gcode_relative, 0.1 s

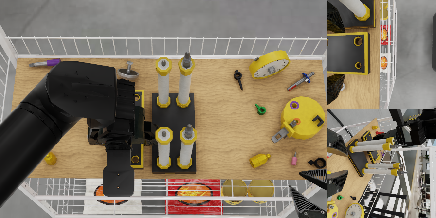R 425 -193 186, 60 72 -34, 77 -64 0, 27. L 537 107 45, 9 2 -100, -1 100 2, 70. Camera 238 30 1025, 35 0 -94, 1 -100 0

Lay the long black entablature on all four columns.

T1 G91 G1 X0.0 Y0.0 Z0.0 A0.0 B0.0 C0.0 S26.4
T2 G91 G1 X-1.5 Y3.1 Z12.1 A0.0 B0.1 C0.0 S29.2
